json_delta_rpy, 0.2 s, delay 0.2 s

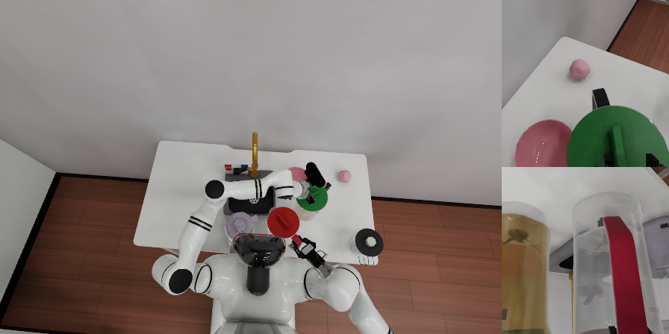R 162 -162 232, 72 60 -36, -64 77 1, 26. L 345 -213 291, 23 -43 -87, -90 -44 -2, 40. Camera -23 16 1345, 42 2 -91, 5 -100 0

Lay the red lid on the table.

{"right": {"position": {"x": 0.4, "y": -0.7, "z": 0.8}, "rotation": {"roll": -0.3, "pitch": -0.1, "yaw": 0.3}, "grip": 0.00}, "left": {"position": {"x": -9.3, "y": 14.2, "z": 7.2}, "rotation": {"roll": 2.0, "pitch": 0.3, "yaw": -7.2}}}
